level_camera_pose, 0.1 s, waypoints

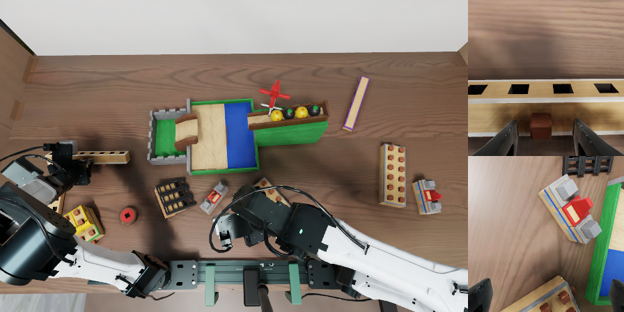R 6 662 91, -43 87 24, -24 -37 90, 77. L -481 764 260, 0 73 69, 100 0 1, 39. Camera 806, -2 94 34, 100 2 0
R502666273457587524476463590077 L380691315500573569600500501039

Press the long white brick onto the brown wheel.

R502666273457587523475464590077 L379690315499572569600500501039
